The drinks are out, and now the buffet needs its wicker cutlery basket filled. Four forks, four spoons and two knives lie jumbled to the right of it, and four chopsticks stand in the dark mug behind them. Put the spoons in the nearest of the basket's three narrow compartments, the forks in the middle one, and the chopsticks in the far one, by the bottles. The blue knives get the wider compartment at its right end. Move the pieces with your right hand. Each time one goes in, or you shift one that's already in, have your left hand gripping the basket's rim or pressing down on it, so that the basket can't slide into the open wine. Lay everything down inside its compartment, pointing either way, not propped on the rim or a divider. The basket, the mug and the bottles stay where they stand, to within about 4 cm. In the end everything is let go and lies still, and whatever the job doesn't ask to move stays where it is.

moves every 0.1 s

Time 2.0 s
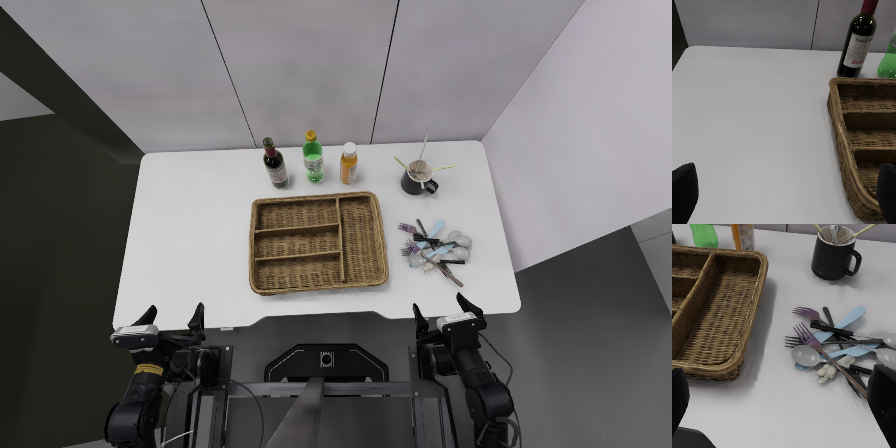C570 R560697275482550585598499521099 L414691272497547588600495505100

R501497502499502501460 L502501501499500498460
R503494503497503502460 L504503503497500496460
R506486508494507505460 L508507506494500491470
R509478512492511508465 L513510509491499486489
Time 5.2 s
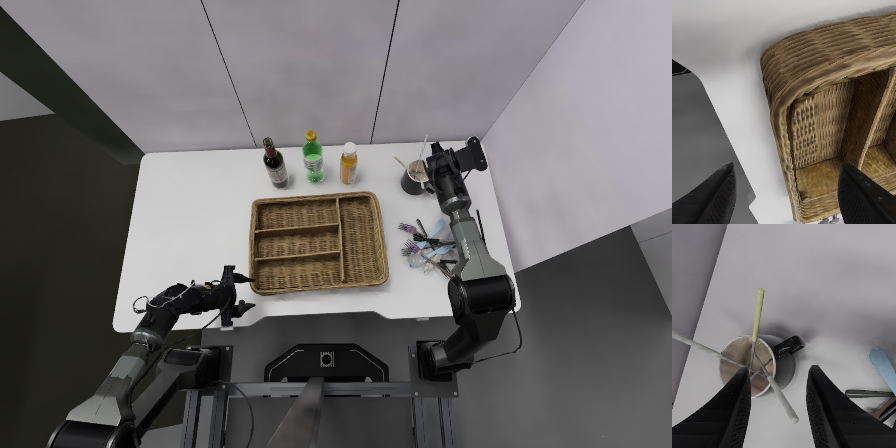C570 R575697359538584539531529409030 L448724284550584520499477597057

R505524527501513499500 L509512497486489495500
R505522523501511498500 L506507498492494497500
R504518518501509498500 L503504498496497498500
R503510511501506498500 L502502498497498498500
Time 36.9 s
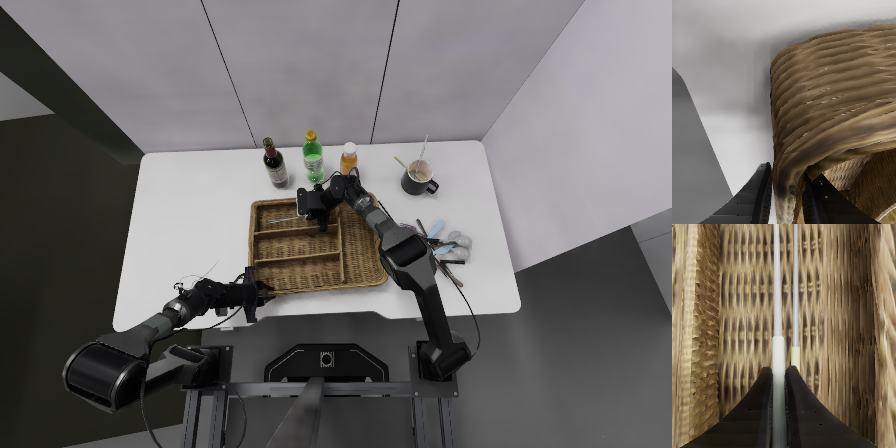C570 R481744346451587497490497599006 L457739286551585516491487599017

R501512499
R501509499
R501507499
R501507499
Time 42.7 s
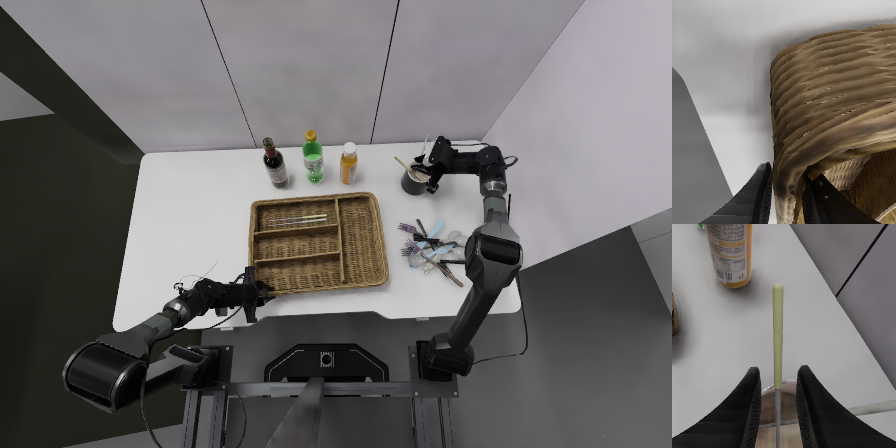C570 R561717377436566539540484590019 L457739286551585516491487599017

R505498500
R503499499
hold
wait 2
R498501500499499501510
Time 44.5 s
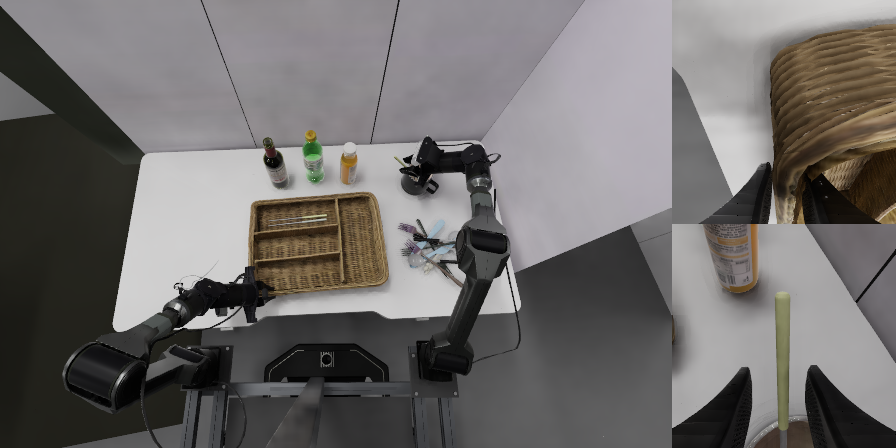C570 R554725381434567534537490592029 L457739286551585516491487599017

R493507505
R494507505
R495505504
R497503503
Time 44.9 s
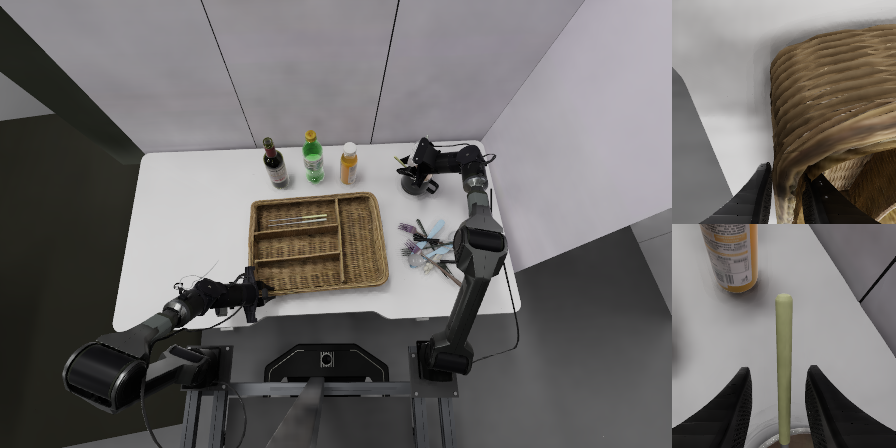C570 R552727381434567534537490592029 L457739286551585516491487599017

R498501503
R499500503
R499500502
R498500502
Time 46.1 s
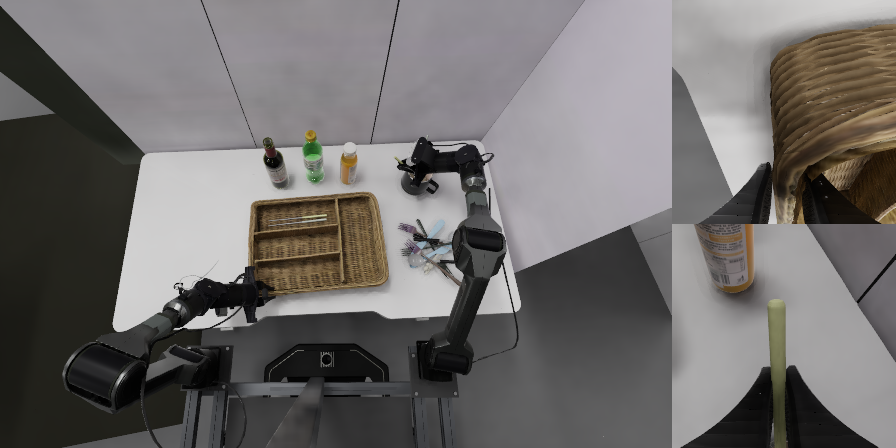C570 R552728382435568534537489592005 L457739286551585516491487599017

R500499500500500500495
R500499500500500500495
R500500500500500500495
R498495500
R496492500
R494481499503500502495
R493470499506501503495
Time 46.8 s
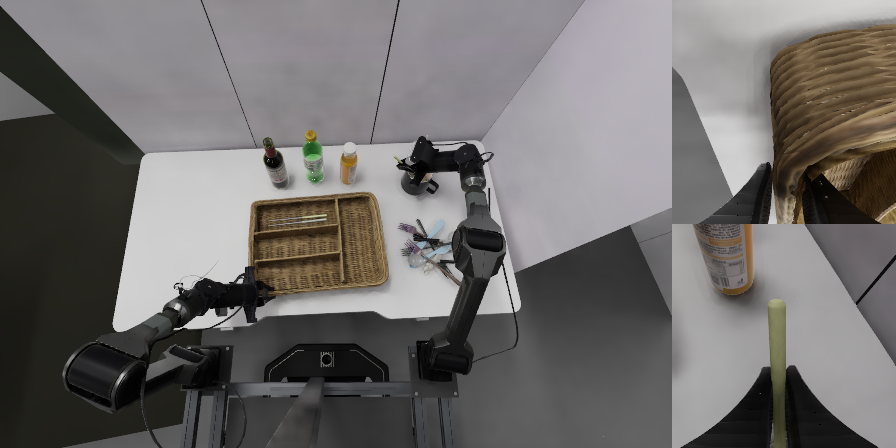C570 R551726382435568535538489592005 L457739286551585516491487599017

R493460497509502505495
R494454496511502507495
R495453495513503508495
R497452494513503509495
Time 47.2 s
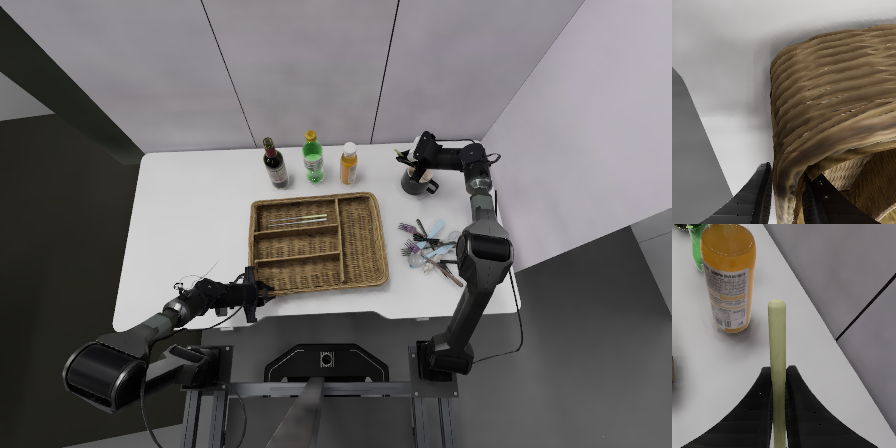C570 R549714381432560542540482590005 L457739286551585516491487599017

R499452494513503509495
R500452494513504509495
R502467496509503507495
R503482498505502504495
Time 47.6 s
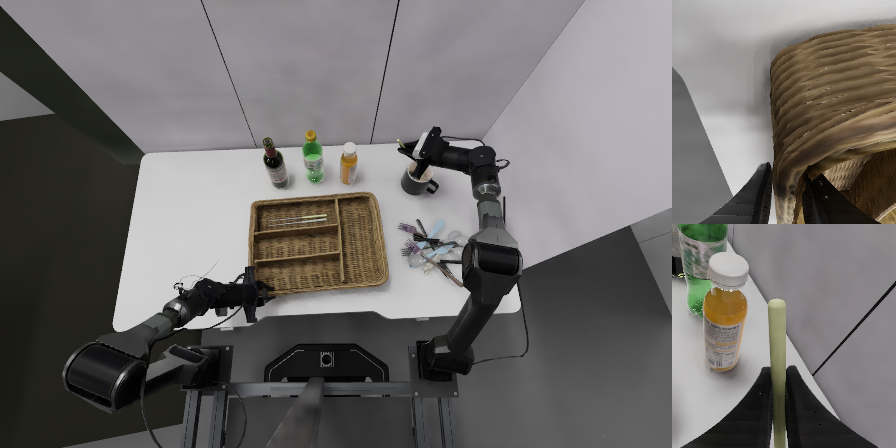C570 R547699379429547551544474586005 L457739286551585516491487599017

R503493499502501502495
R504498499
R504498499
R503497500
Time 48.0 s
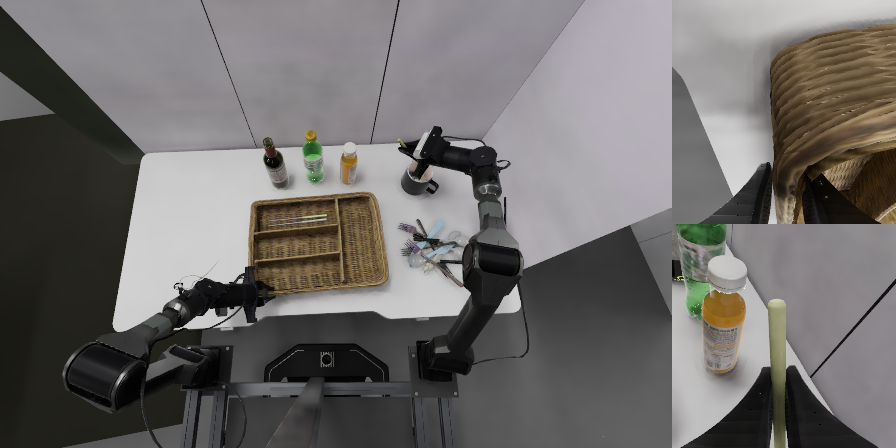C570 R547699379428547552545473585005 L457739286551585516491487599017

R502497500
R501497500
R501498500
hold
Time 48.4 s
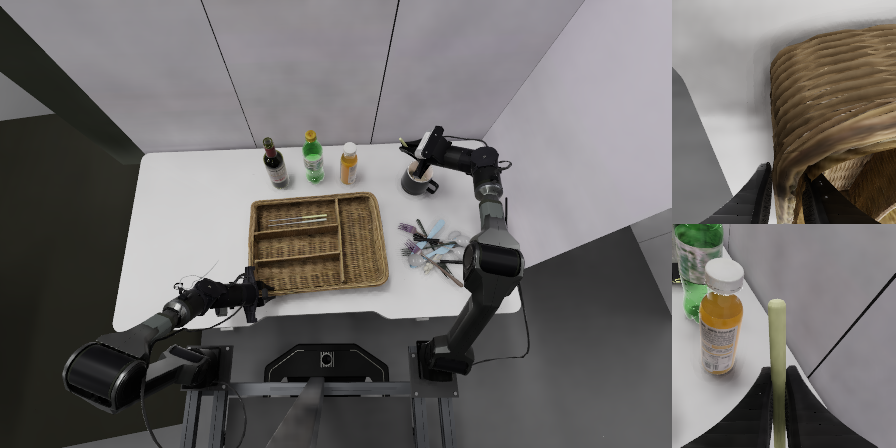C570 R548698380429546553546473585005 L457739286551585516491487599017

hold
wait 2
R496502499500500499495
R491503497500500498495
R482506494500500495495
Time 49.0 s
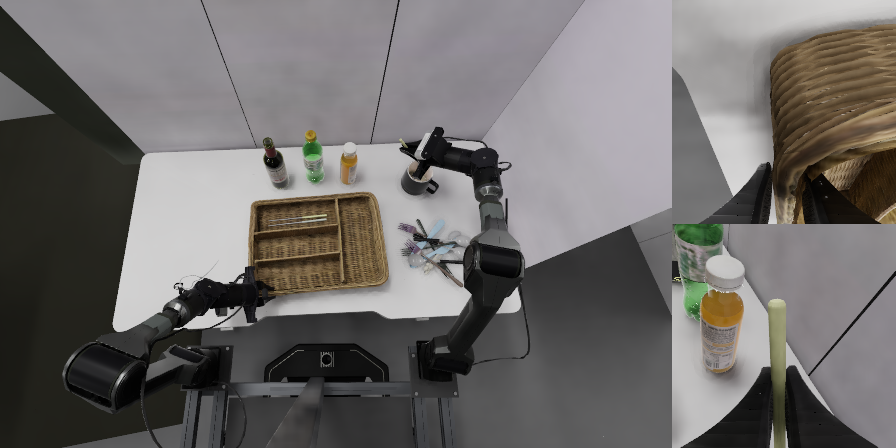C570 R548698379429547553546473585005 L457739286551585516491487599017

R473509492500499493495
R463512489500497490495
R459514488499497488495
R459515487499497488495
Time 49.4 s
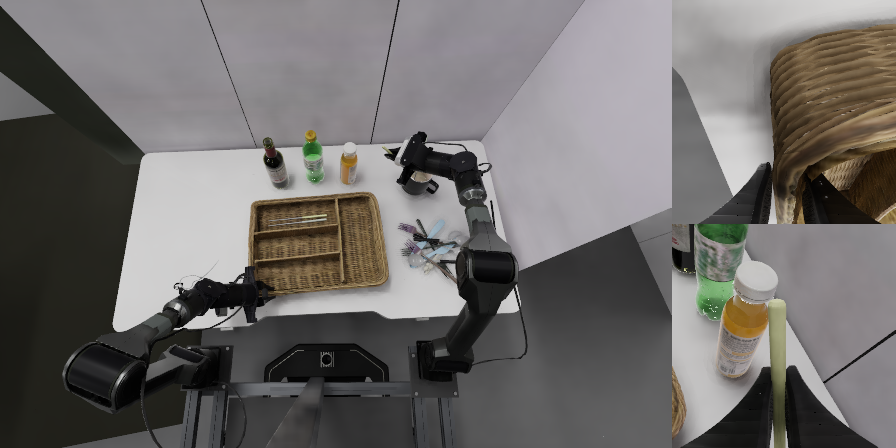C570 R536701375433553552541468585005 L457739286551585516491487599017

R460515487499498488495
R461515488499498488495
R461515488499498488495
R461515487498498488495
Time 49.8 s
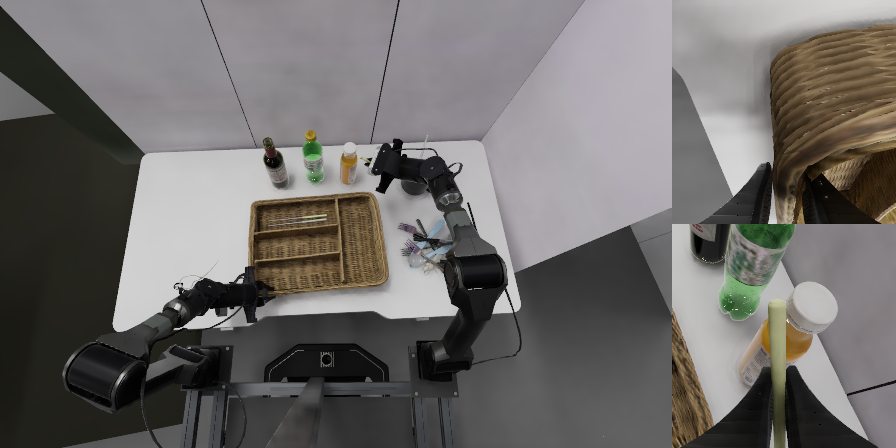C570 R523706371439562550534464587005 L457739286551585516491487599017

R461515487498498488495
R461515487498498488495
R461515488499498488495
R462515488499498488495
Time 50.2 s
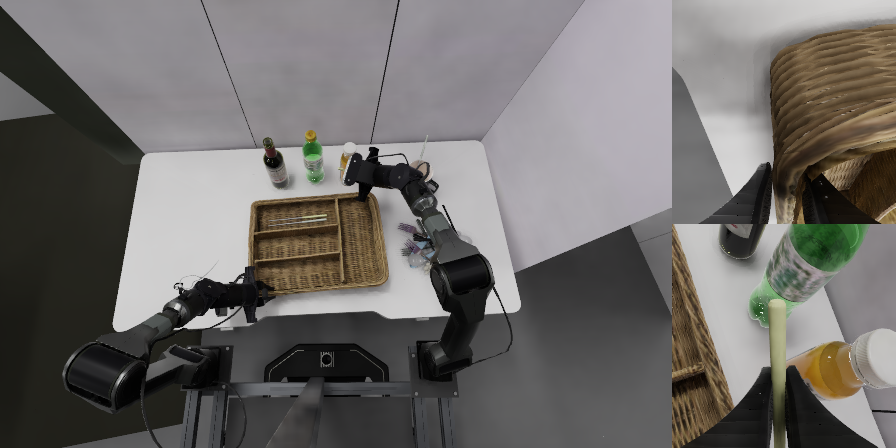C570 R510710365446570546527462589005 L457739286551585516491487599017

R462514490499498488495
R461515491499498488495
R461515492500498488495
R461515492500498489495
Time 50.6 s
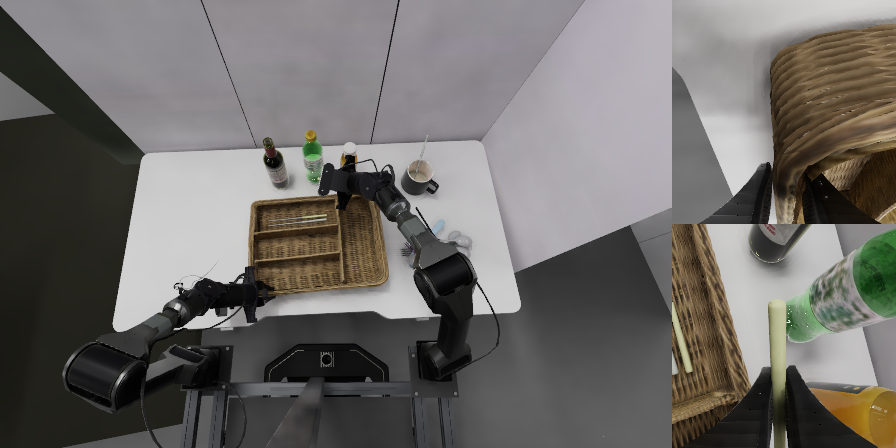C570 R498715361454577544519461590005 L457739286551585516491487599017

R461515492499498489495
R461515491498498488495
R461515489498497488495
R461516488498497488495
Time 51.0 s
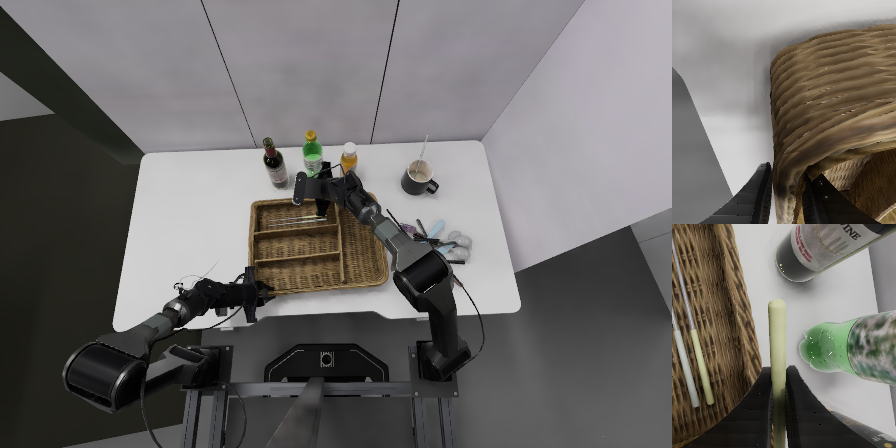C570 R484719357462583541512460591005 L457739286551585516491487599017

R462516488498497488495
R462516488498497487495
R462516488498497487495
R464517489498498488495
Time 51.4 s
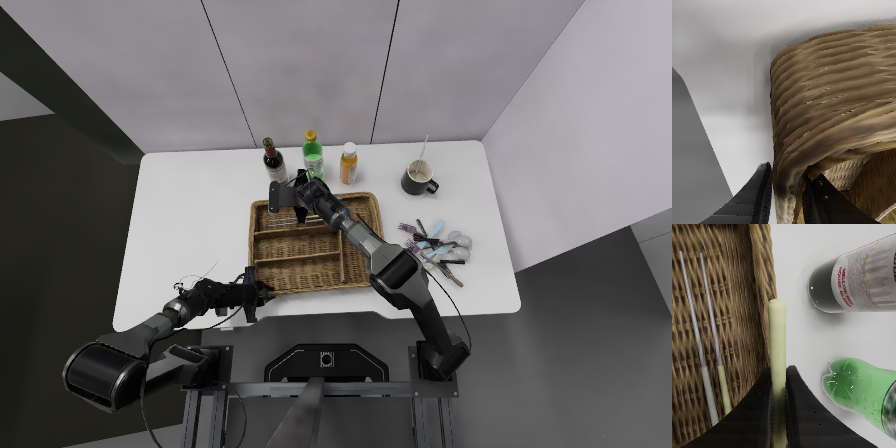C570 R473723353470587538504461592005 L457739286551585516491487599017

R466518489498498488495
R474524491499499490495
R481529492500499492495
R490533496500500495495
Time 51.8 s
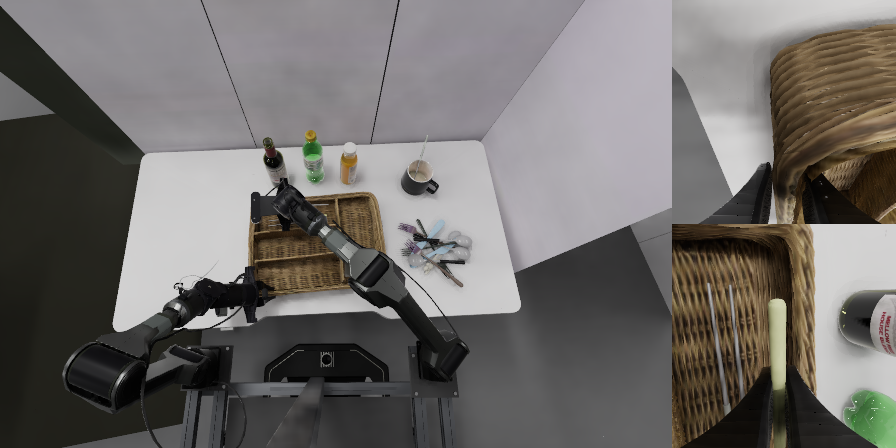C570 R462731349478591535497464593005 L457739286551585516491487599017

R496533500499500496495
R498529503500500497495
R499520503
R498516503
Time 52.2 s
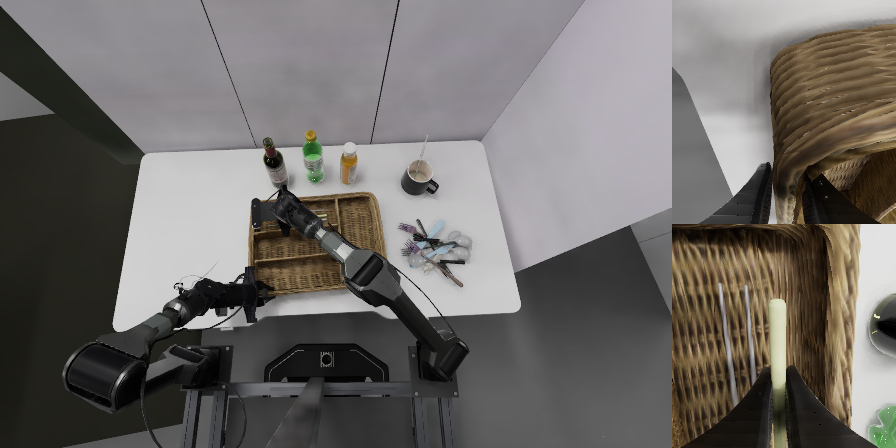C570 R462739348480592533496466594005 L457739286551585516491487599017

R499515503501501498495
R500516503
R500516502
R500512503
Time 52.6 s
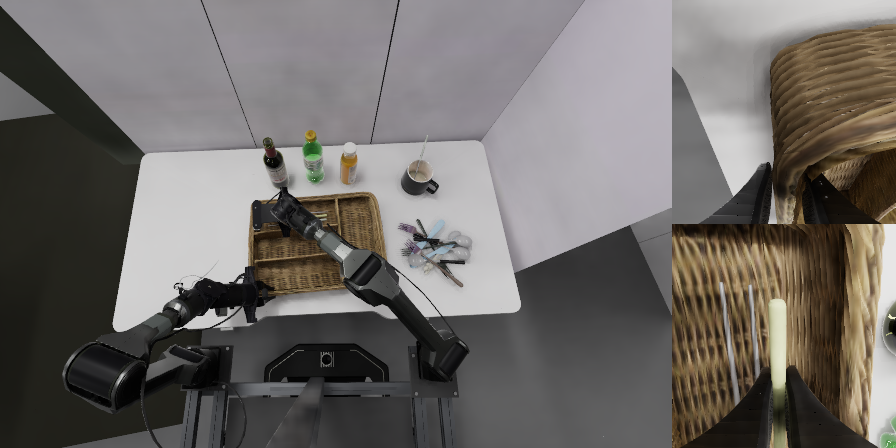C570 R462743348481593532496467594005 L457739286551585516491487599017

R500511503
R500513502501500498495
R500514502
R500511502
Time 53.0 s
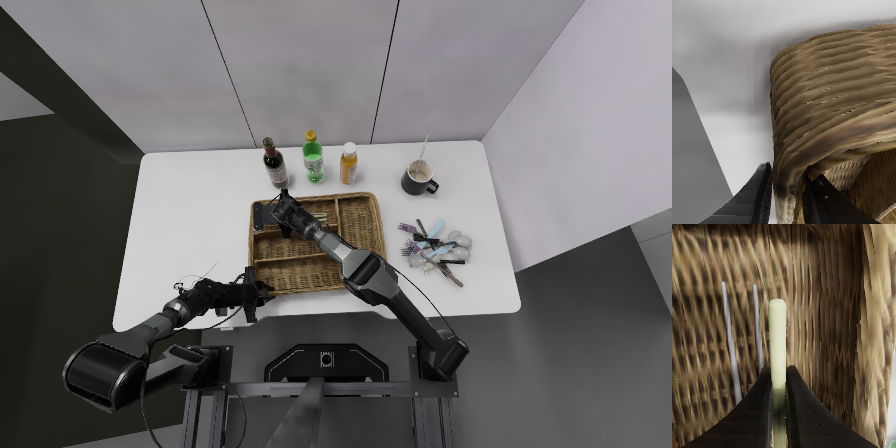C570 R462746348482593531496467594005 L457739286551585516491487599017

R500506503
R499502503
R499502503
R499502503
R499501503
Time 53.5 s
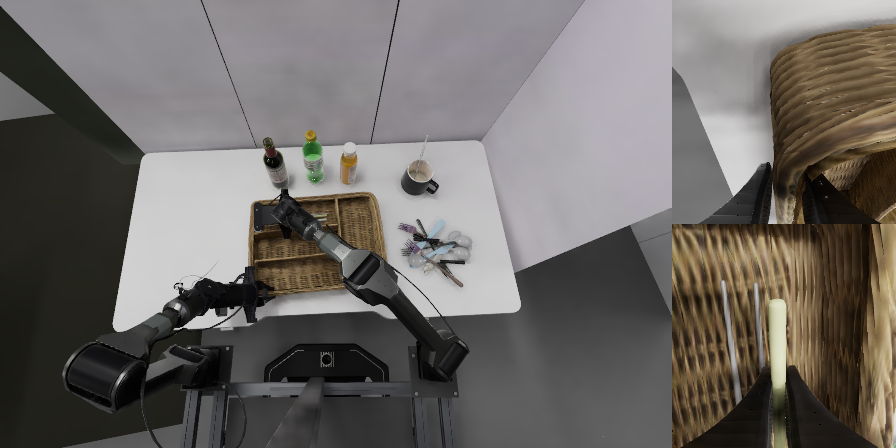C570 R462747348482593532496467594005 L457739286551585516491487599017

R499502502
R499501501
R498500501
R498498500
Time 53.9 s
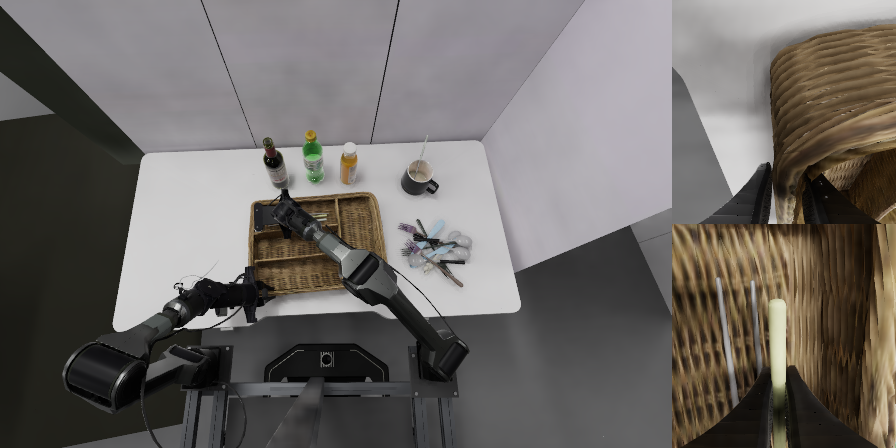C570 R462748349483593533496466594005 L457739286551585516491487599017

R498498500
hold
hold
hold
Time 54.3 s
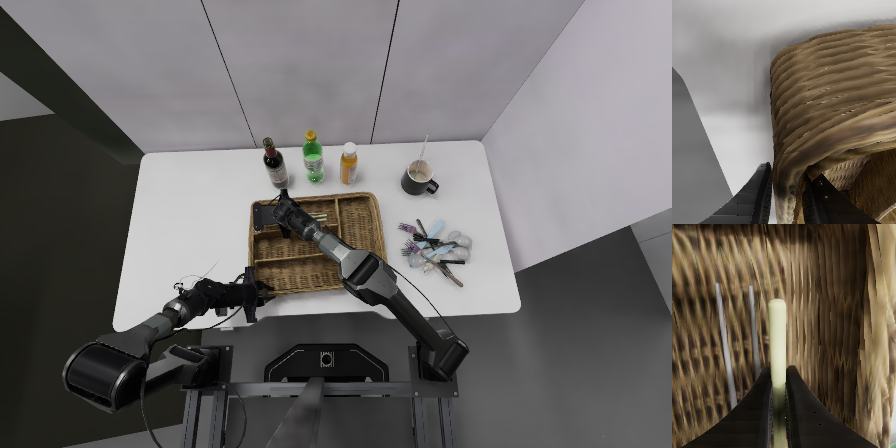C570 R462747349482593533496465594005 L457739286551585516491487599017

hold
hold
R501501500499500500515
R501501500499500500515
R501501499500500499510
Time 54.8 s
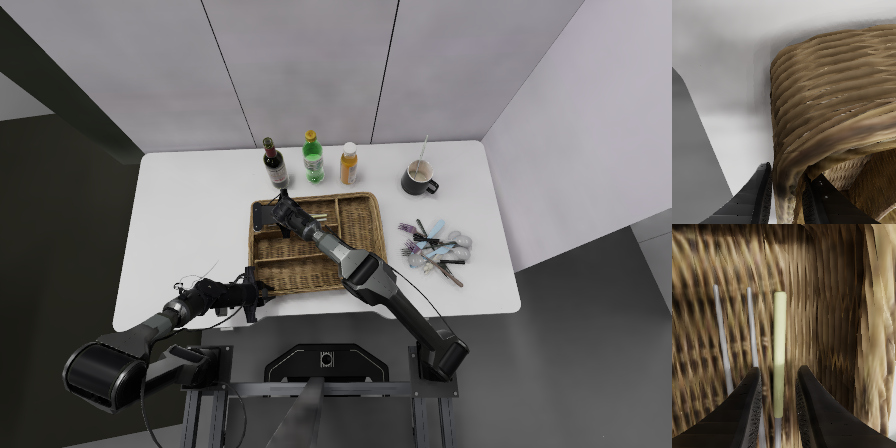C570 R461747349482592534496465594019 L457739286551585516491487599017

R502501499
R502501499
R501501499
R501497499
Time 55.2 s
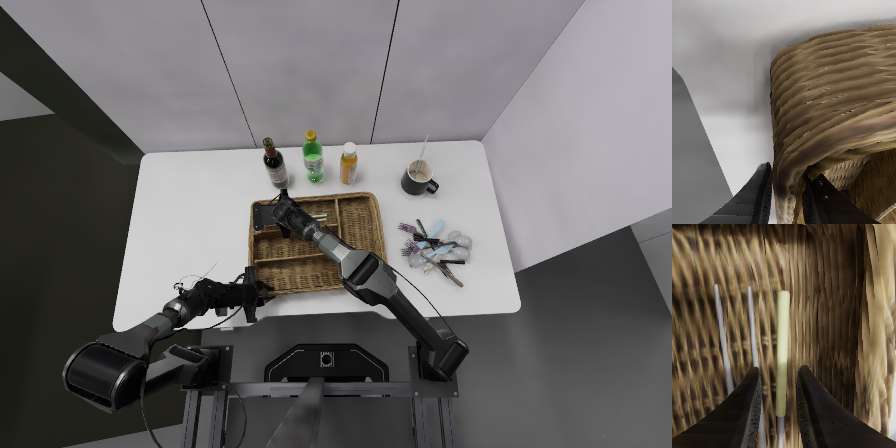C570 R462747349482593533496466594019 L457739286551585516491487599017

R501492499
R500480500501500501500
R500469500
R499457501503499503500
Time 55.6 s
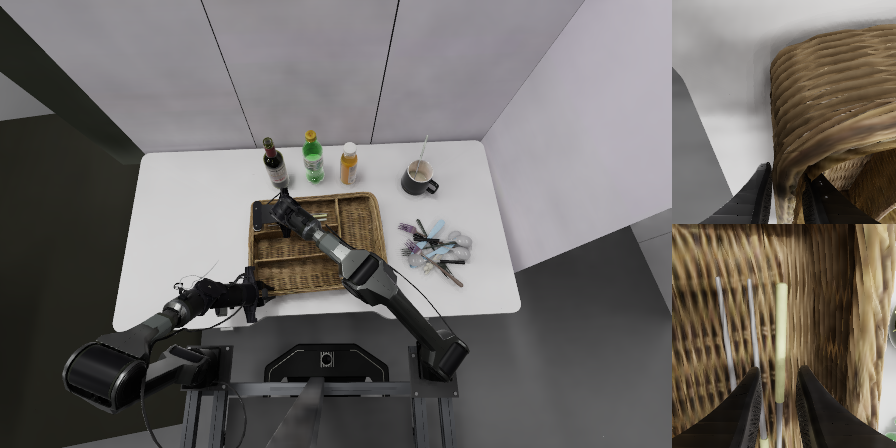C570 R462743349484593533496466594019 L457739286551585516491487599017

R498448501505499505500
R498446501505499506500
R498448500505499506500
R504456501504502505500
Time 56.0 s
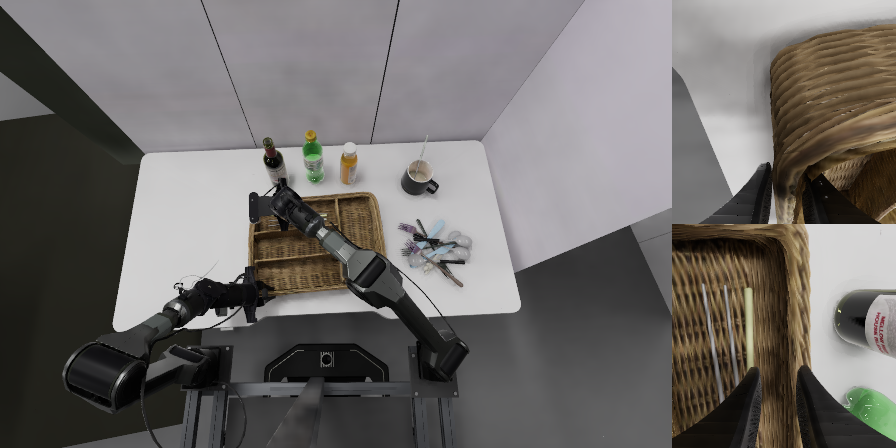C570 R462729350479590537497461592019 L457739286551585516491487599017

R509460502503504506500
R520470506500509505500
R529481509497514503500
R538490514496519504500
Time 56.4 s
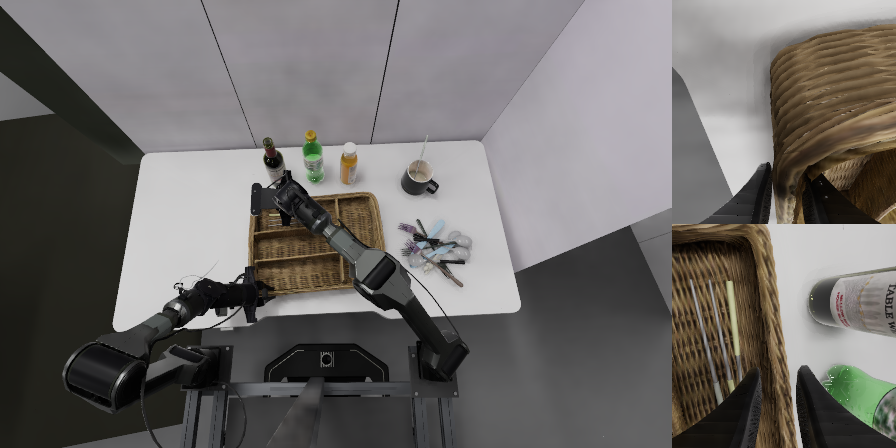C570 R467719351478589540507461592019 L457739286551585516491487599017

R545496515496521504500
R546496516497522505500
R544494518499521506500
R543493519500521506500
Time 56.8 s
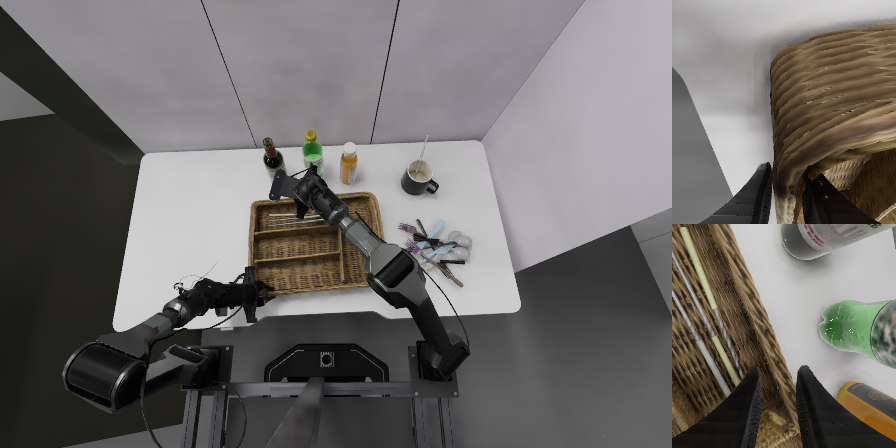C570 R480719354485591539528466590019 L457739286551585516491487599017

R543492519500521506500
R543493518501521506500
R543493518501521507500
R543493518502521507500
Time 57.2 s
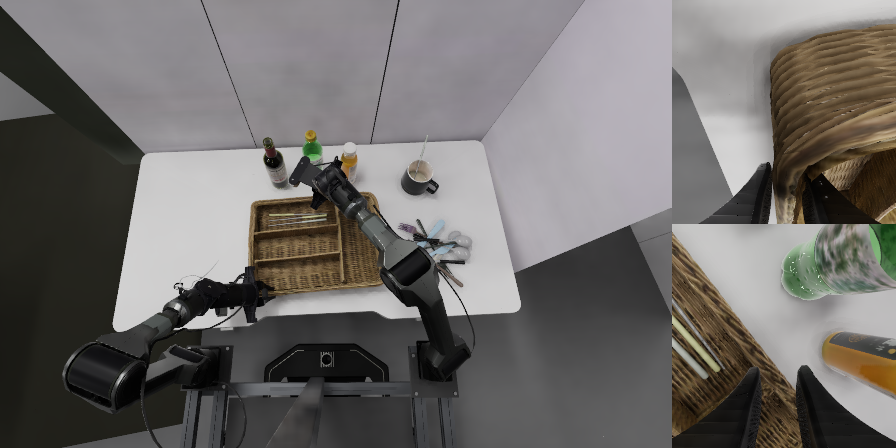C570 R496718360491591541552469580019 L457739286551585516491487599017

R543493518502521507500
R543493517502521506500
R544494517502521506500
R544494517502521506500
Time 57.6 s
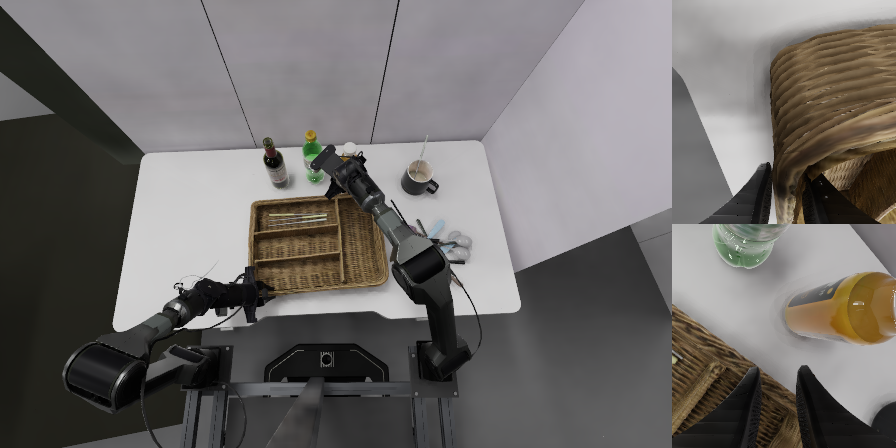C570 R509717365496590543571473565019 L457739286551585516491487599017

R544494517503521507500
R544494517503521507500
R544493517504521507500
R544494517504520507500
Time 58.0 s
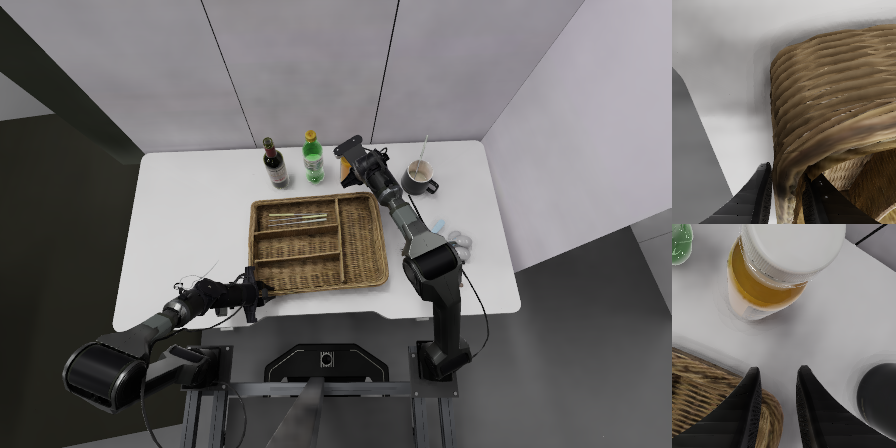C570 R523717370500590544586477545019 L457739286551585516491487599017

R544494516504520506500
R544494516504520506500
R544494516504521507500
R544493516505520507500
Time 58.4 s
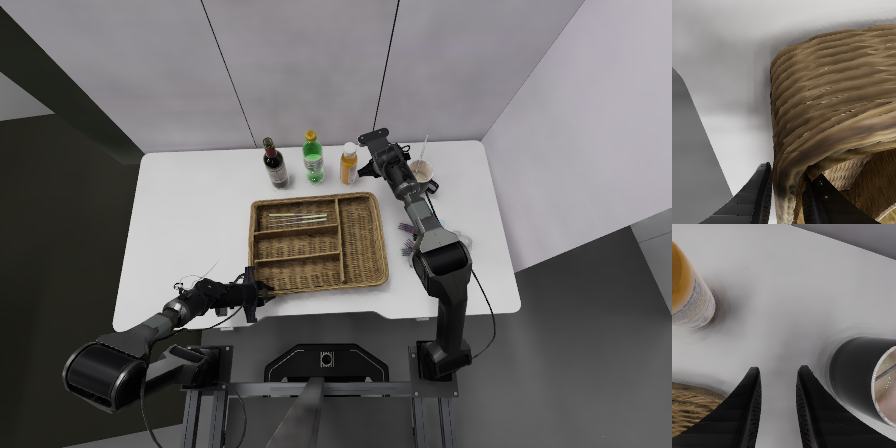C570 R535716374505589545595481526019 L457739286551585516491487599017

R544492517506520507500
R544492518506520507500
R544492519506520507500
R530493515505514505500
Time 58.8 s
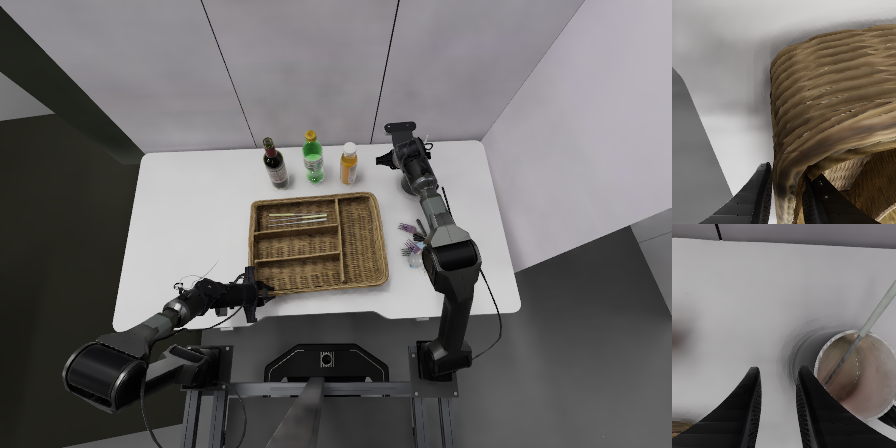C570 R551715379510588547599488501019 L457739286551585516491487599017

R527496513505512504500
R527498512504512504500
R526497512505512504500
R519497510504508503500
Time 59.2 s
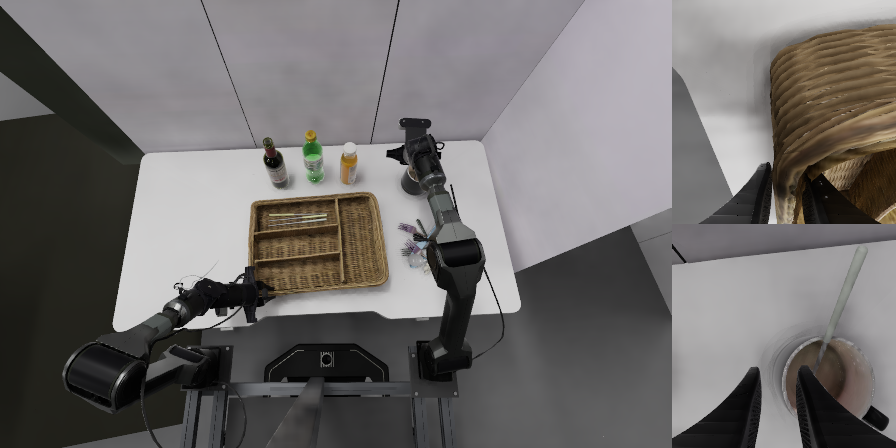C570 R558715382512587548599493488019 L457739286551585516491487599017

R518497509504507502500
R516496509504506502500
R515497509504506502500
R514497509504506502500
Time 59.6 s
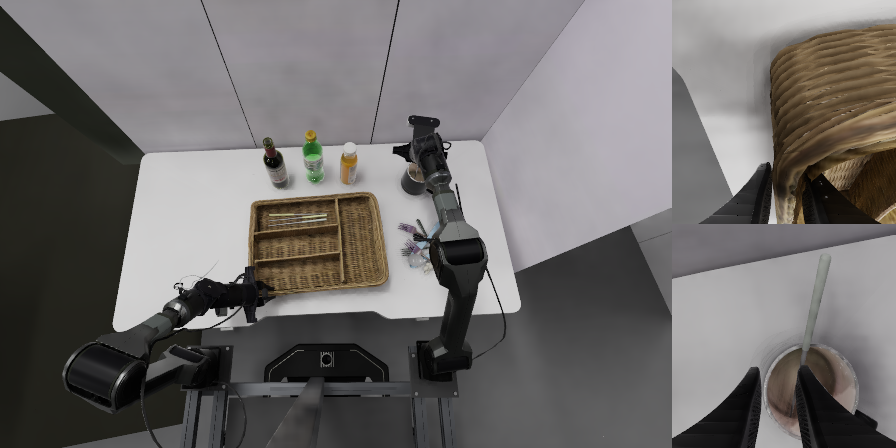C570 R562715383514587548598495481019 L457739286551585516491487599017

R513497509503505502500
R512497508503505501500
R512497507503504501500
R512498506503505501500
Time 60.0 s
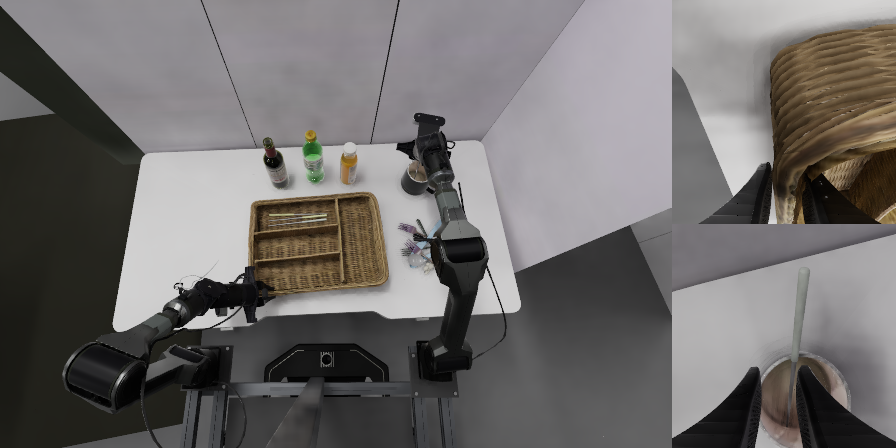C570 R565714385515586549597497476019 L457739286551585516491487599017

R510498505502503501500
R507497504
R505497504
R503498503
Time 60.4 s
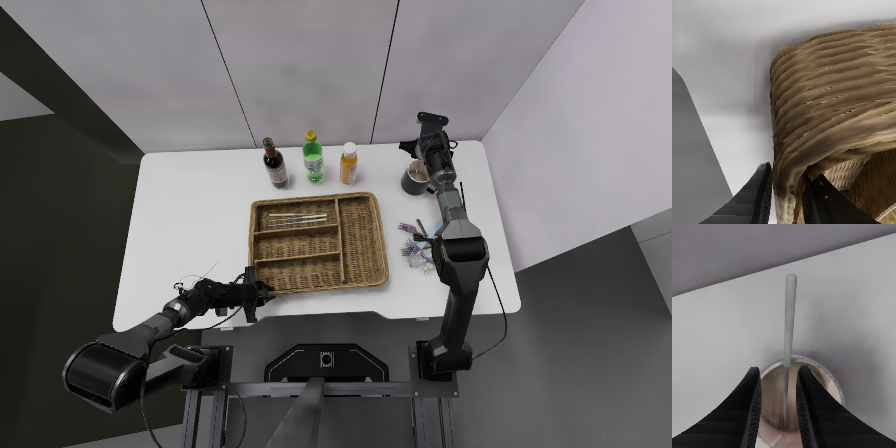C570 R566714386515586549597498474019 L457739286551585516491487599017

R503498503
R503499502
R502499502
R501499502
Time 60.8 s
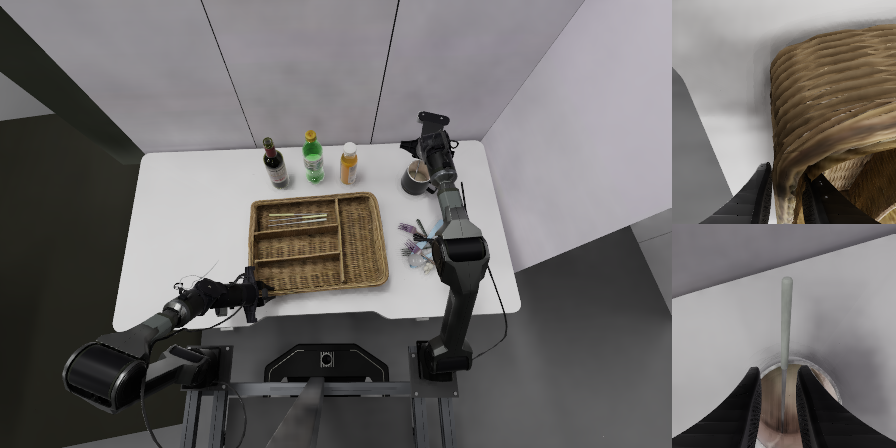C570 R567714386516585550596498474019 L457739286551585516491487599017

hold
hold
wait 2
R501504503501500500510
R502507505502501500510
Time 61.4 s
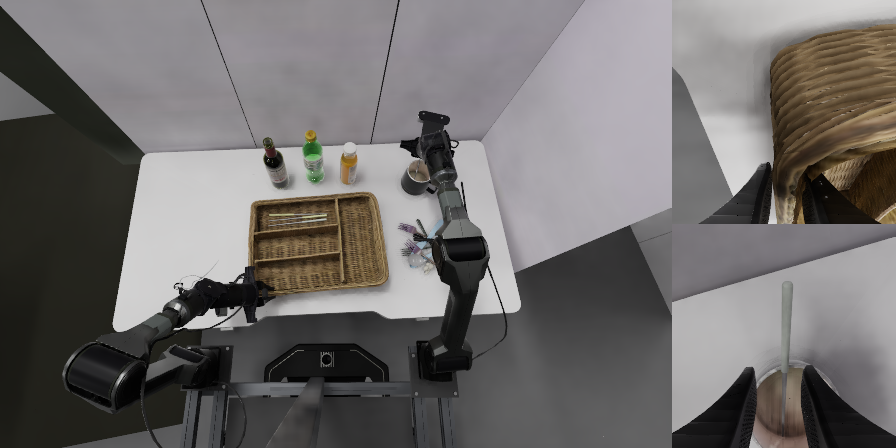C570 R567714387515585551596498474026 L457739286551585516491487599017

R504515510502501500505
R506522511502501499500
R507522510
R507519509
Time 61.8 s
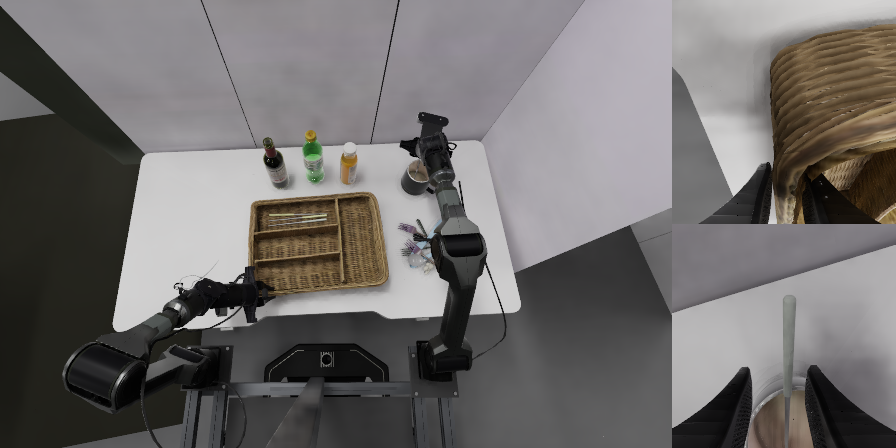C570 R568720391515584553596499473029 L457739286551585516491487599017

R506516507
R505512507
R504508507
R503506506
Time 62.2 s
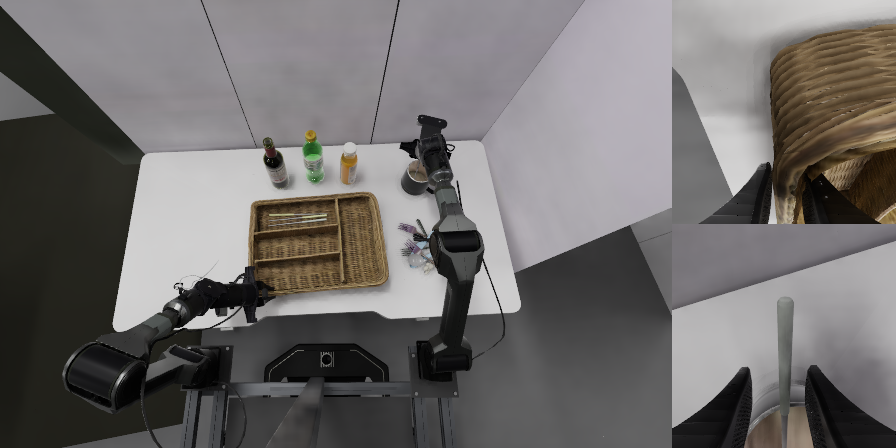C570 R569725393516584552596499472029 L457739286551585516491487599017

R503505505
R503505505
R503506505
R503504504
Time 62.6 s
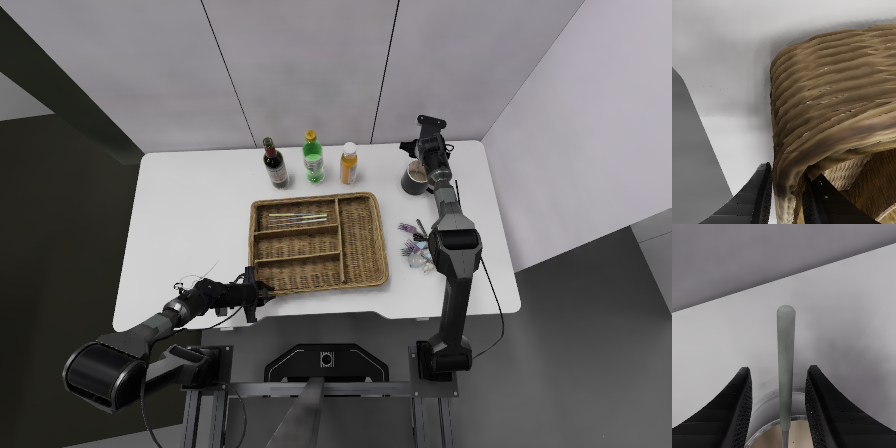C570 R570727394516584552596499472029 L457739286551585516491487599017

R502502502
R502499501
R502498501
R502499500
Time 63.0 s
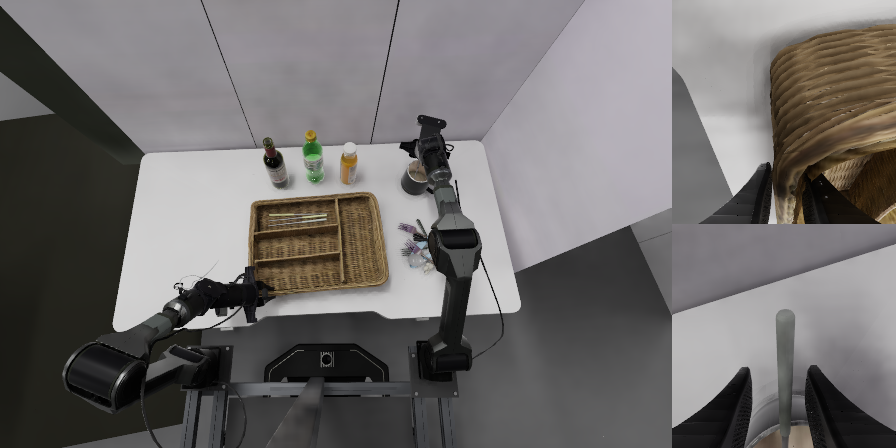C570 R570727395516584552596499472029 L457739286551585516491487599017

R501499500
hold
hold
hold
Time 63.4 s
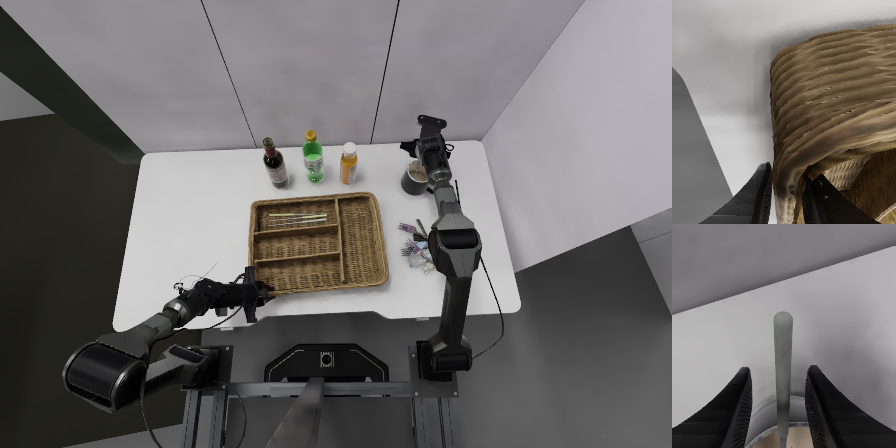C570 R570727395516584552596499472029 L457739286551585516491487599017

hold
hold
R500500499501500500471
R500500500501500500471
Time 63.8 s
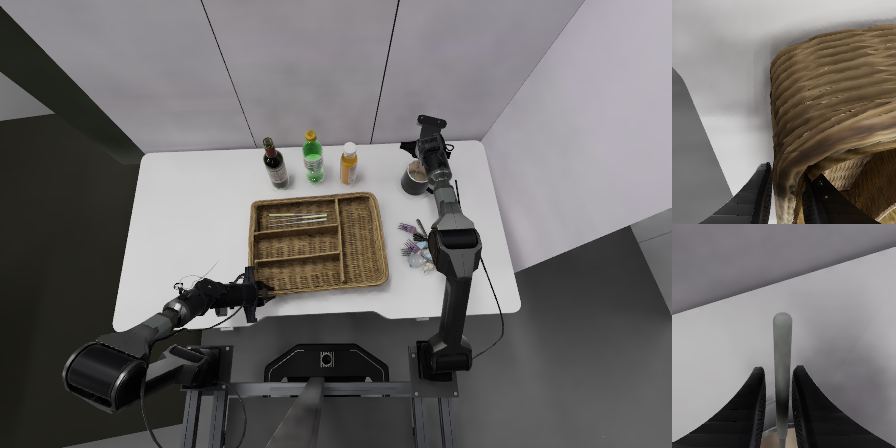C570 R570727395516583553596498473010 L457739286551585516491487599017

R500501499500500500486
R500499499500500501495
R499500499500500501495
R500500499500500500495
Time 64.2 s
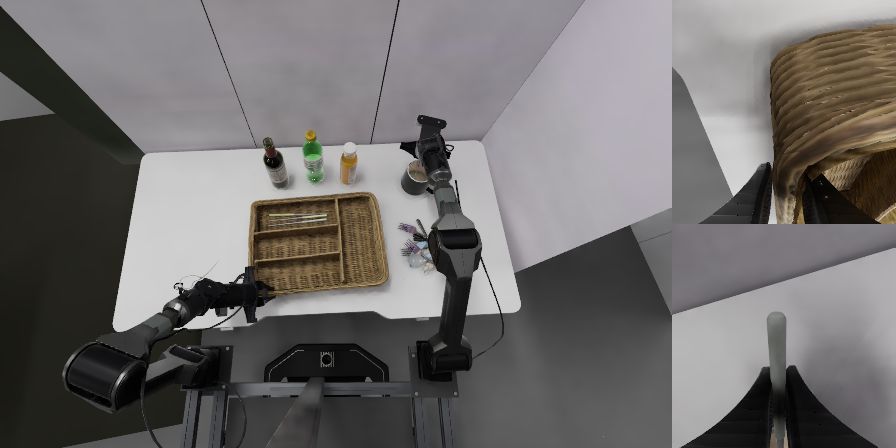C570 R570727395516583553596498473005 L457739286551585516491487599017

R500496500
R500493502501501500495
R499484502503501497495
R499476503504502495495
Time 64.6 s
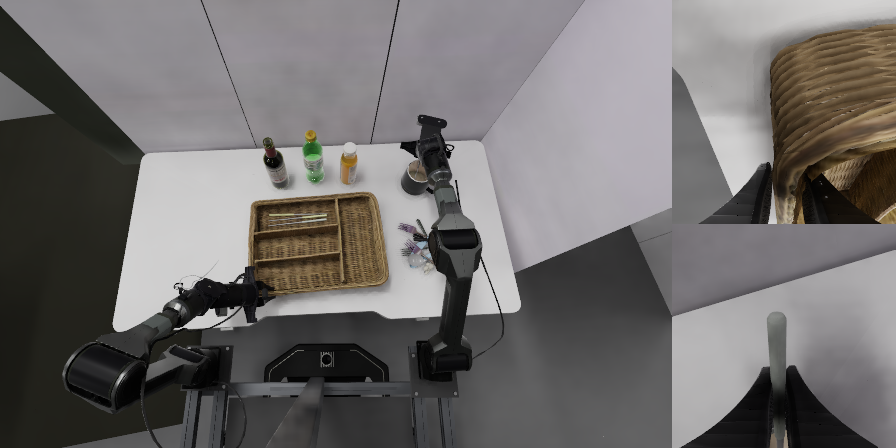C570 R571727395517583553596498473005 L457739286551585516491487599017

R498466501507503491495
R492458500510503488495
R489455498511504486495
R488457496512504485495
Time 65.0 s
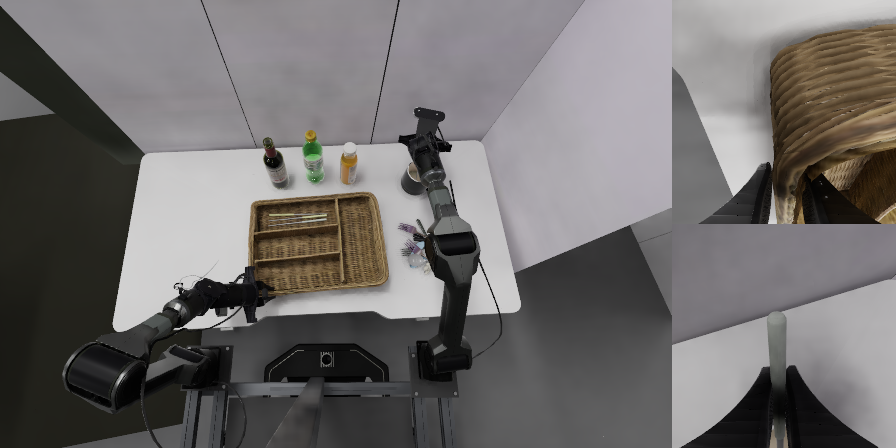C570 R569713395530573561594488468005 L457739286551585516491487599017

R489459496512504485495
R490460495512504484495
R490459495512504484495
R491459494512504485495
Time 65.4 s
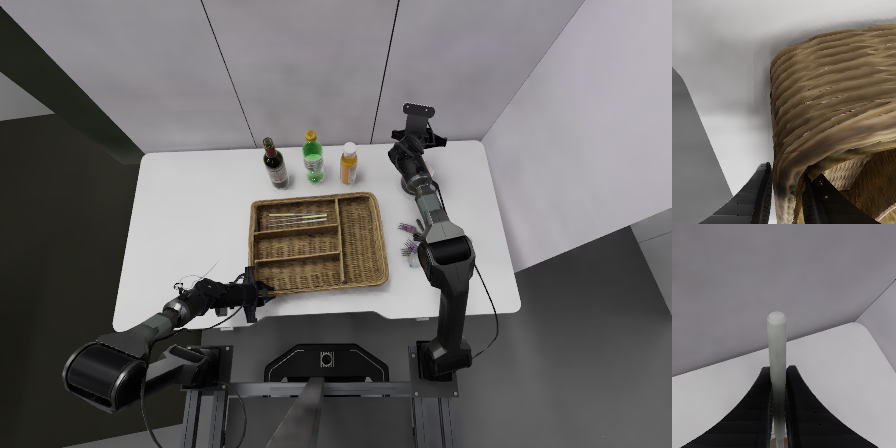C570 R565701395543557570590477463005 L457739286551585516491487599017

R495472495508504490495
R499485496504503494495
R501495497501502497495
R502498497
